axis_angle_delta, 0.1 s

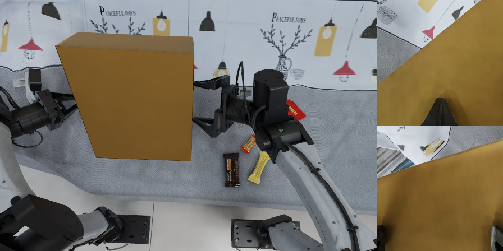R 315 -6 251, 34 87 -35, -70 -2 -71, 93. L 311 291 253, 63 -66 -41, 5 -50 87, 0. Camera 52 8 806, 34 1 -94, 4 -100 0

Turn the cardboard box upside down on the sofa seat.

right position: -2.6 2.0 0.8; rotation: 0.26 0.81 0.52 13.2; gripper: 9.3
left position: -0.6 -4.3 0.7; rotation: -0.94 0.02 -0.35 11.2
